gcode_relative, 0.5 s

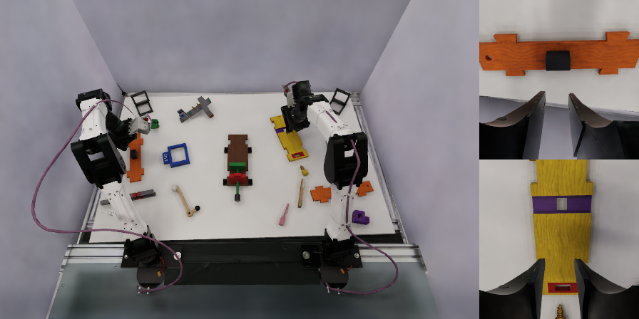R 484 -211 83, 45 13 -88, 29 -96 1, 35. L 406 452 92, 5 -25 -97, -98 -19 0, 29. Camera -184 -1 961, 51 1 -86, 0 -100 -1

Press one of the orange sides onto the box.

T1 G91 G1 X0.1 Y-0.5 Z-0.9 A-0.1 B0.2 C0.2 S35.6
T2 G91 G1 X-0.1 Y-1.2 Z-5.3 A-0.1 B-0.3 C0.0 S58.4
